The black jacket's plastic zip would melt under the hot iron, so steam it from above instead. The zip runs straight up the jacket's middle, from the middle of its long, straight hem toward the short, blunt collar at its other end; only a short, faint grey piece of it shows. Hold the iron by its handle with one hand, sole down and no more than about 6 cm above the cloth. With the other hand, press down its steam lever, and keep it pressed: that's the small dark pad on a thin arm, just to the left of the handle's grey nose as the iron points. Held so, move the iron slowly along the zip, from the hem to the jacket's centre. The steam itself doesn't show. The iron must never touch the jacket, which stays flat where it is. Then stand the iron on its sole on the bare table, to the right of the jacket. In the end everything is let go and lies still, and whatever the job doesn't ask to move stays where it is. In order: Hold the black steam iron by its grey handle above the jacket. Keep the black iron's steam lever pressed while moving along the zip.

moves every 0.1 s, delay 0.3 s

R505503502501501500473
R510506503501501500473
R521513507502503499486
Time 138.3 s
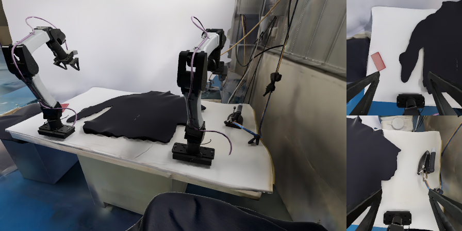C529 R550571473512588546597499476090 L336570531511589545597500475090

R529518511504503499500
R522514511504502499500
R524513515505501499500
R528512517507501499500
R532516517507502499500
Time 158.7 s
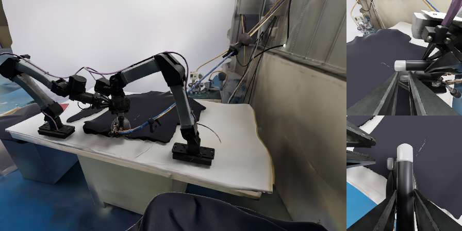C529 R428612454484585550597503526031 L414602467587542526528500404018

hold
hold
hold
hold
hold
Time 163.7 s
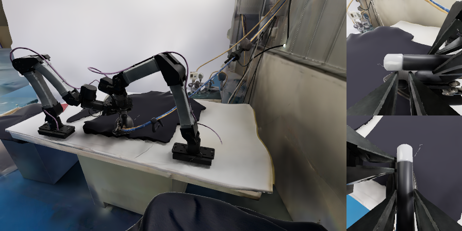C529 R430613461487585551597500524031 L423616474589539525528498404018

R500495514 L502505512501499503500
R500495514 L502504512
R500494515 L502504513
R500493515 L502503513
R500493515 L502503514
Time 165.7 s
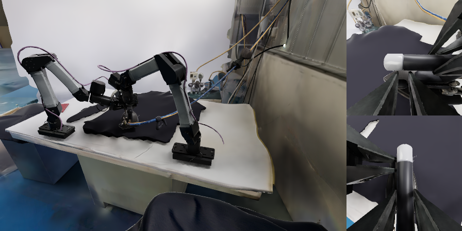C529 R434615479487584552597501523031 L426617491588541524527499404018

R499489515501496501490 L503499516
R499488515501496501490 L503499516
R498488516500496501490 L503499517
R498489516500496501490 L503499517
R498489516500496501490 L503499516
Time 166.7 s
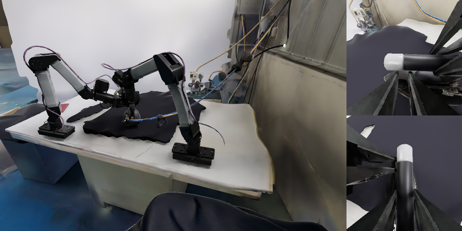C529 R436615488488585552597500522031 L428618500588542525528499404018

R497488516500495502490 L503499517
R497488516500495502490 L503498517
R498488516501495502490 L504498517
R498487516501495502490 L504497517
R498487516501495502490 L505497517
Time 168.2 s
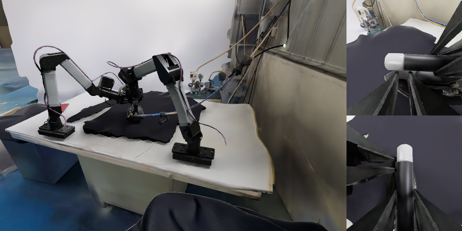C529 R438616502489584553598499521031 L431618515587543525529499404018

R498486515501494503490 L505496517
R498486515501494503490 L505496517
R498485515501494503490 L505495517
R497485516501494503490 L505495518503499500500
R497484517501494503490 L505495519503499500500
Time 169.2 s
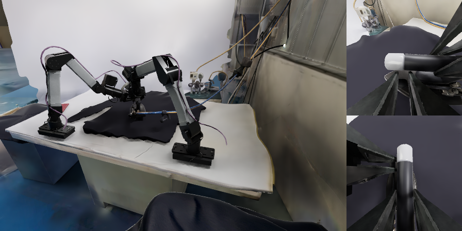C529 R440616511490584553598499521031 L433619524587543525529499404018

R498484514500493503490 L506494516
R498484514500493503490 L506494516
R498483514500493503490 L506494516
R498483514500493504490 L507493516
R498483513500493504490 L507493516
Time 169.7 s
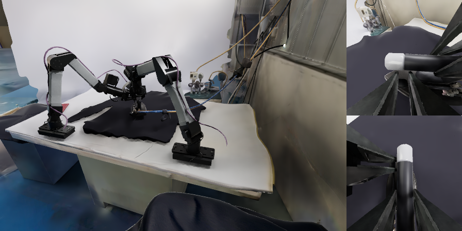C529 R441616515490584553598499521031 L434619528586543526529499404018

R498483514500493504490 L507493516
R498483514501493504490 L506493516
R498483514501493504490 L506493516
R498483513501493504490 L506493516
R497482515501493504490 L506493517503500499500
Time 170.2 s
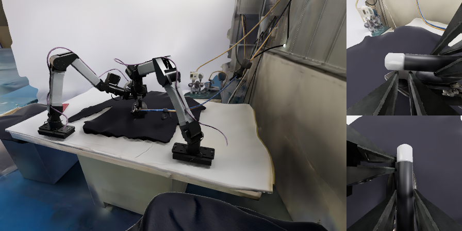C529 R442616520490584553598499521031 L435619533586544525529499404018

R498482515500493504490 L506492518503500499500
R498482515500493504490 L507492518503500499500
R498482514500493504490 L507492516503500498500
R498482513500493504490 L507492515503500498500
R498482513500493504490 L507492515503500498500
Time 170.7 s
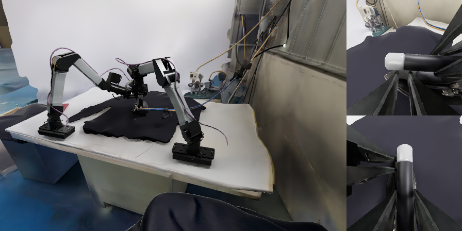C529 R443616525490584553598499520031 L436619538586544525529499404018

R499482514500493504490 L507492516503500498500
R499482513501493504490 L508492516503500498500
R499481513501493504490 L508491516503500498500
R499482513501492504490 L508491515503501498500
R498481514501492504490 L507491516503500498500
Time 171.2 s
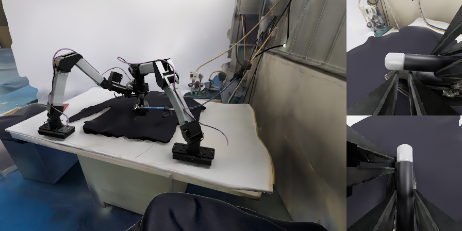C529 R443616529490585553598499520031 L436619542586544526529499404018

R498482514501492504490 L507492516503500498500
R498482513500492504490 L507492516503500498500
R499482513500492504490 L508492515502501498500
R499481513500492504490 L508491515503501498500
R499481512501492504490 L508491514503501498500
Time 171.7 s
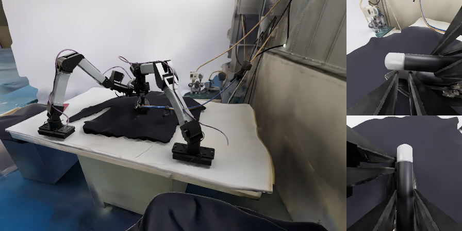C529 R444617534490584553598499520031 L437619547586544526530499405018

R499481511501492503490 L508491513503501498500
R499481510501492503490 L508491512503501498500
R499481510501492503490 L508491512503501498500
R499481510501492504490 L508491512503501498500
R499482510500492504490 L509492512502501498500
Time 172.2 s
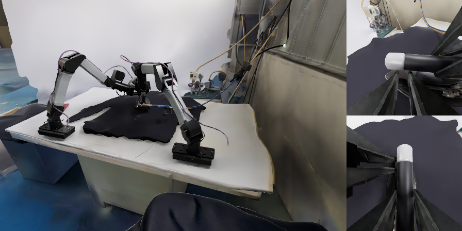C529 R445617538490584553598499519031 L438619552586544527530499405018

R499482507500492504490 L508492509502501498500
R498482504501491503490 L507492506503501498500
R498481501501491503490 L507491503503501498500
R497481501501492504490 L507491503503501497500
R497481501501492504490 L507491503503501497500
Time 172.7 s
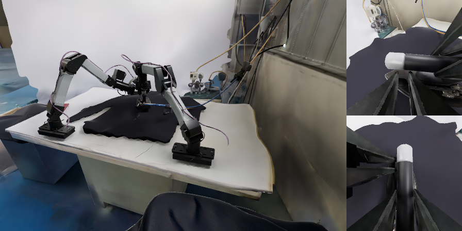C529 R446617542491584553598499519031 L438620555585545527530499405018

R497481501501492504490 L507491503503501497500
R497481500501492504490 L507490503503501497500
R496481500501494504490 L506490503503501498500
R494482498501495504490 L505490503503500498500
R493483497501497504490 L503491503503500498500
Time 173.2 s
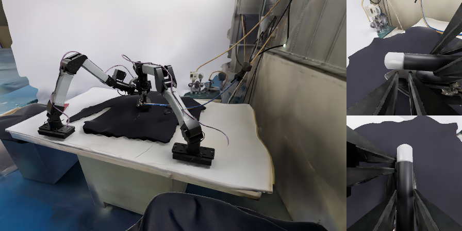C529 R446617542490585552598499521031 L439620555585545526530499405018

R493486497501497504490 L501495502
R493489496501498503490 L501497501
R494489497501499503490 L501498501
R495489497 L501497501
R495489497 L501497501
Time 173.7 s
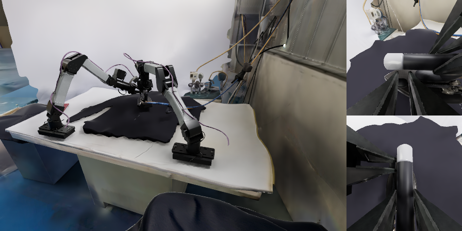C529 R447615544487585552597500524031 L440618556586543527530500404018

R496490497 L501497501
R496490497 L501497501
R496491498
R496491498
R496492498
R496492498
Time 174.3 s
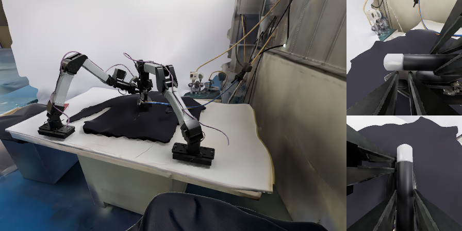C529 R447615544487585552597500524031 L440618556587542527529501404018

R496492498 L498498499
R496492498 L496496499
R497492498 L492490497
R497492498 L489484496
R498492498 L480477493
R501492499 L474470491
R512493499501501500490 L465467489
R524498501500504499490 L458469489
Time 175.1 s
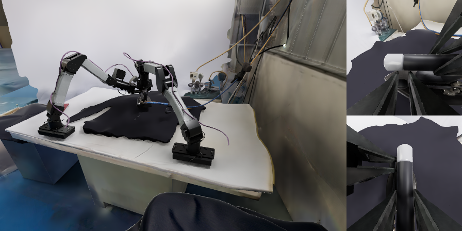C529 R446614543486584552597501524031 L439617555586543527530501404018

R530506505500506497490 L464477491
R544510505499508495490 L463480492
R555511506499511495490 L465479488
R557513508499511495490 L468475486
R560511508498512495490 L473464488501503498500
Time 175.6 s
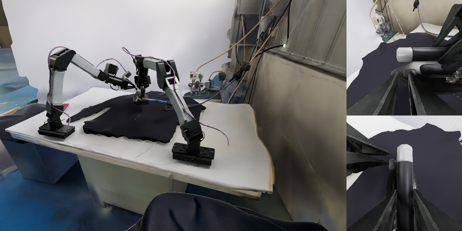C529 R444605537479583552595506529031 L427607552586542529531501405018

R560511507499512495490 L477460489501503498500
R557512505499511495490 L478463488500503498500
R557515502498510495490 L482465489500503499500
R558518501497510495490 L485466491500503498500
R558521502497510495490 L489466492501503498500
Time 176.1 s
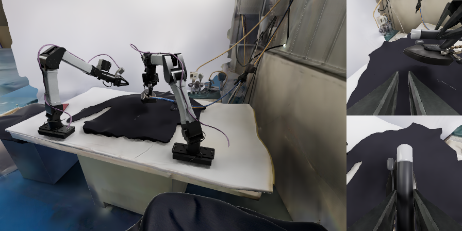C529 R460600533483583553598507521031 L417600550585543529532501405018

R560525501496510494490 L492467494501503498500
R560528501496510494490 L494469495502503497500
R560530500495509494490 L494472496502502497500
R546531503495507494490 L495476497502502497500
R545531503495507495490 L495477498503502497500
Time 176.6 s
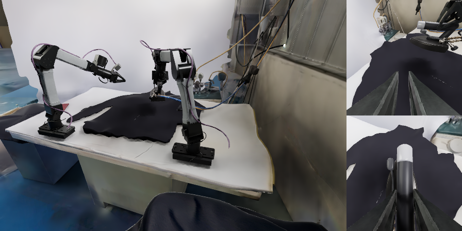C529 R477595528487582556599507512031 L413594548585545527531499405018

R547532502495507495490 L496476498504502497500
R553533498494508495490 L496476498504502496500
R544533500493506495490 L497476499504502496500
R548533500493507494490 L497476499504502496500
R551534500493507494490 L498479499504502497500
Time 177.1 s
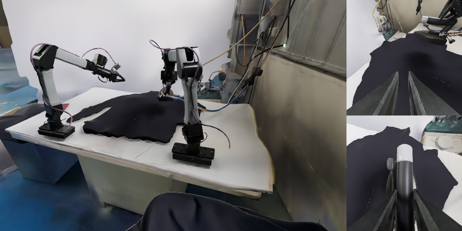C529 R491595525491582557600508505031 L412593548585546526531498405018

R556536496492508495490 L499486499502501498500
R547536498491507495490 L500496498
R549536498491507495490 L500502499
R550536497491507495490 L500504500
R555538493490507496490 L500503500
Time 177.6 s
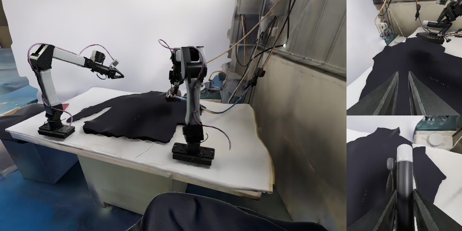C529 R505594521495581558600508498031 L412587547587542527529501404018

R544538495490506496490 L500503501
R546538495490506496490 L500503501
R549539493490506496490 L500502501
R554539491489507497490 L500503501
R544539494489505498490 L500502501
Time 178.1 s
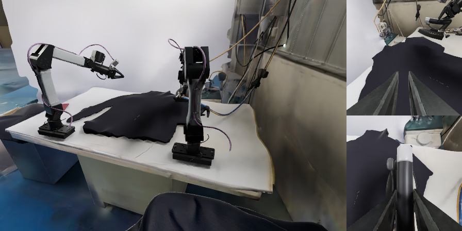C529 R520593518500581559599507490031 L412587547587542527529501404018

R546538494489506498490 L500502501
R548539492489506498490 L500502501
R552540489488506499490 L500502501
R543540491488504500490 L500502501
R545540490488505499490 L500502501
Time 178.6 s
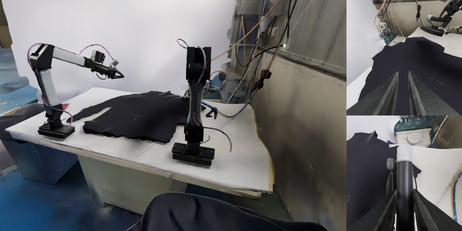C529 R534593514506581558598505483031 L412587547587542527529501404018

R546540489488505500490 L500502501
R550541486488505502490 L500502501
R540541489488504502490 L500502501
R543541487487504502490 L500502501
R544541487487504502490
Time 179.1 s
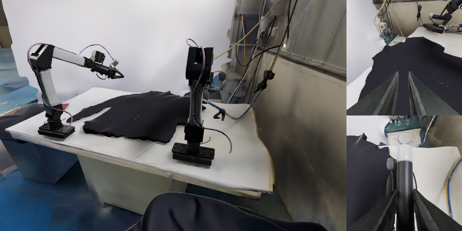C529 R548592510511581558597504476031 L412587547587542527529501404018

R549541485487505504490
R540541489487504504490
R543541489487504504490
R546540491487504504490
R551540491488504505490
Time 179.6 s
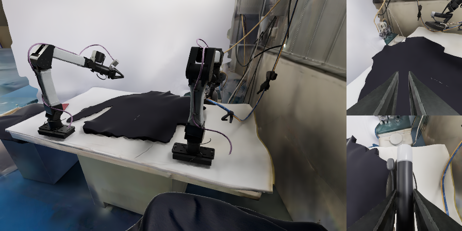C529 R562592505515581557595503469031 L412587547587542526529501404018

R543541495488503506490
R547546495488503506490
R548551494488503507490
R549554493488503508490
R551560491488502509490
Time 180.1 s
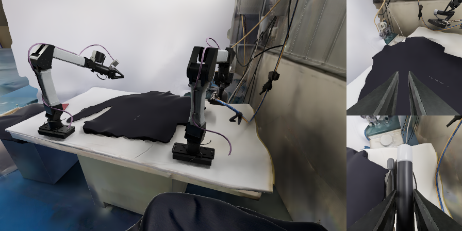C529 R575591500521581555593501463031 L412587547587542527529501404018

R552563490488502508490
R539559495489500508490
R531556498491499508490
R529561499492498509490
R531569498493498509490
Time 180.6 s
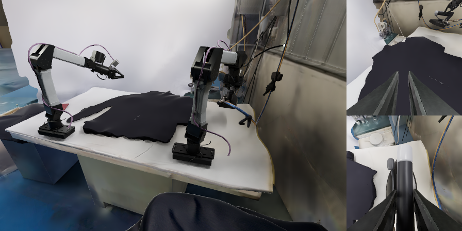C529 R590595495524582551591500458031 L412587547586543527529501404018

R527567500493498509490
R526575497492499509490
R518570495492499509490
R514577494491499510490
R510575493491499511490
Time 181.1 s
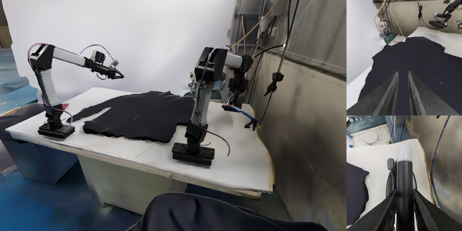C529 R597600495525582551591499458031 L412587547586543527529501404018

R508572492490499512490
R508570491490499512490
R508573491491499512490
R508572491491500512490
R507571491491500512490
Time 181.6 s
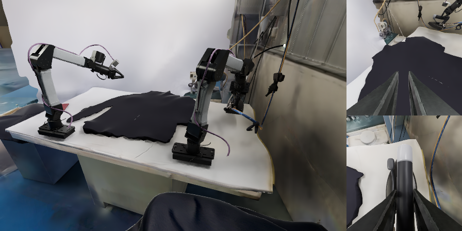C529 R599604496526581552591497458031 L412587547586543527529501404018

R505573491490500513490
R505570490490500512490
R505573490490500512490
R505571490490500512490
R504572490490500512490
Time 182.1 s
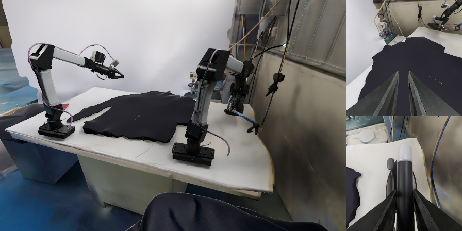C529 R600607496526581552591497458031 L412587547586543527529501404018

R504572489490500513490
R504570489490500512490
R503571489490500512490
R503572489490500512490
R503570488490500512490
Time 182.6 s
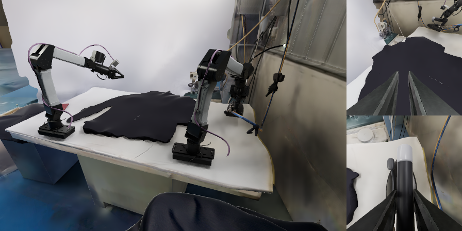C529 R600610496526581552591497458031 L412587547586543527529501404018

R503571488490500513490
R503572488490500513490
R503571488490500512490
R502570488490500512490
R501568487490500512490
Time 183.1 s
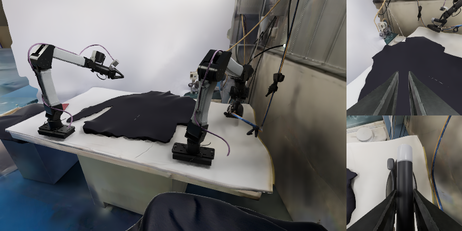C529 R601612497526581552591497458031 L412587547586543527529501404018

R501566487490500513490
R501565487490500512490
R502565487490500512490
R502565487490500513490
R500563487490500512490
